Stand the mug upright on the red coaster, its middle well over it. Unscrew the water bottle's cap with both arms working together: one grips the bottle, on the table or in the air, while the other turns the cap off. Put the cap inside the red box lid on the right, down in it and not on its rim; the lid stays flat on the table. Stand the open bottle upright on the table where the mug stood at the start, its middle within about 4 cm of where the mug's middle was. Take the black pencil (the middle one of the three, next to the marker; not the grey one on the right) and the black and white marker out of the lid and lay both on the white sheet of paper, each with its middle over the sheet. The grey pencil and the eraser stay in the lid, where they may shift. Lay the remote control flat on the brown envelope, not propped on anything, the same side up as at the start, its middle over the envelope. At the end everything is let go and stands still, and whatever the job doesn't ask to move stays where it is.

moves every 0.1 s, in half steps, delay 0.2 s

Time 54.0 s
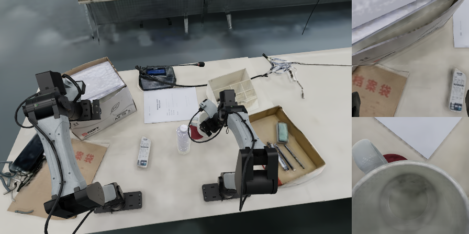C561 R532712363466589530568501573090 L416660346495589546600501510098

R459492500508464510490
R467500498508474510490
R470508497506476510490
R472508495506480510490
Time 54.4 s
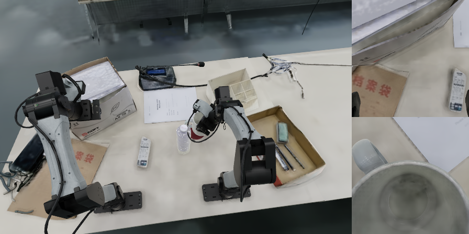C561 R526713364460589523552501585090 L416660346495589546600501510098

R474512489501482511490
R475516485501484511490
R478518482500484510490
R481520479498486510490
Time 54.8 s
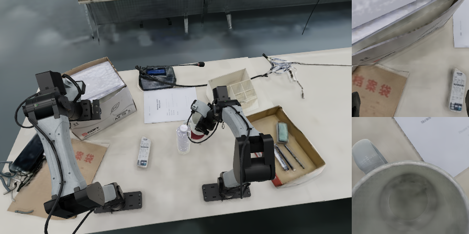C561 R524714365459588523547498588090 L416660346495589546600501510098

R482520481498488510490
R484514482498490510490
R484508482498492510490
R483504484500492510490
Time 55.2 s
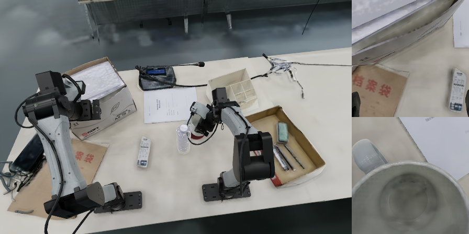C561 R524717364458588522544498590090 L416660346495589546600501510098

R483502485500492510490
R483502485499492512490
R483500485499492512490
R485500486498494510490
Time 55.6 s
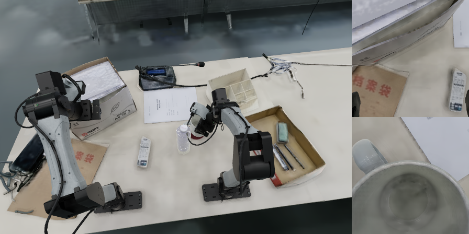C561 R524718364458588522544499590090 L416660346495589546600501510098

R490498491500496506490
R495496497
R497496497
R499496498
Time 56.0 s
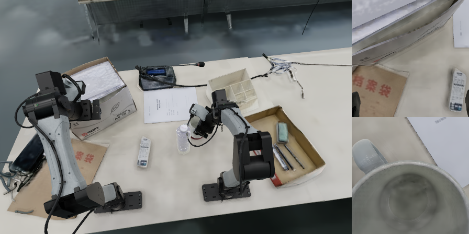C561 R522718363454587520542501591090 L416660346495589546600501510098

hold
hold
R501496502
hold
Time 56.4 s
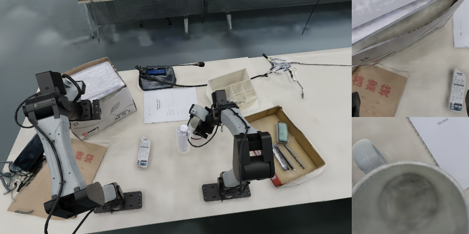C561 R521718362453586520541501591090 L416660346495589546600501510098

hold
hold
R501498502500500500514
R501500502500500500509
R501500502500500500508
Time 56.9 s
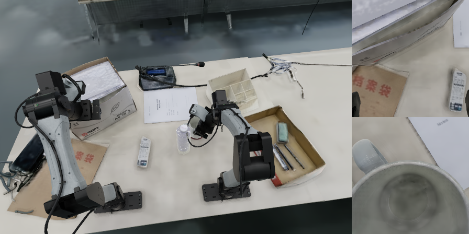C561 R521718362453586520541501591090 L416660346495589546600501510098

R504504501
R506506501
R506506501
R519480497509502498500 L518522494496502499480
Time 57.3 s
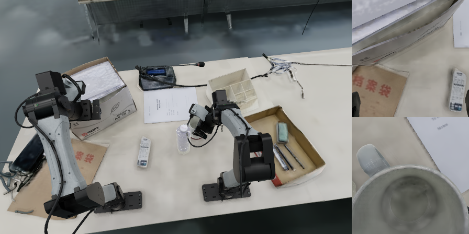C561 R521717362451585520540501591098 L416660346495589546600501510098

R531454491518502502500 L536544486494504499480
R536436486524500504500 L544552482495506497490
R538436479519502505500 L547550479497504497500
R539442475514502503500 L549550477496504499500
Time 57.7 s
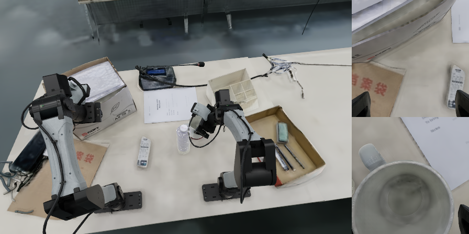C561 R524712362452583527542495591098 L420666345497590543600499508079

R536444478512504503500 L547550479494504499500
R549448483506510500460 L544552480494502499500
R562454484501516496460 L544554480496502499500
R565466485498518493460 L544552480496502499500
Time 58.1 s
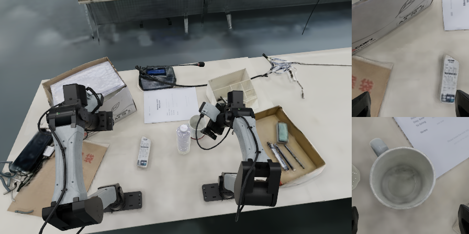C561 R531702358452581534545490589087 L428675342501592539600498503079

R570476484496518491474 L543552478497502497500
R579486482495520488486 L545554478497502497500
R581492483495520486500 L542552480497502497500
R583498481495518486500 L544552480497502497500
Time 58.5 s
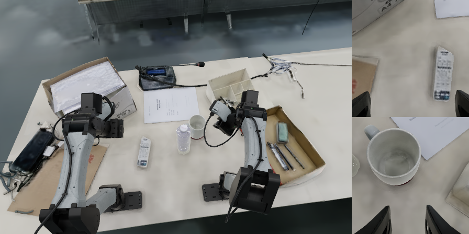C561 R541697355457583536555492583034 L436685338504593535600496500079

R586502478493518486500 L544556480496502499500
R581504479493518486500 L542552480496502499500
R582508477491516485500 L541554477497502497500
R585512474489518487500 L542556480497502497500
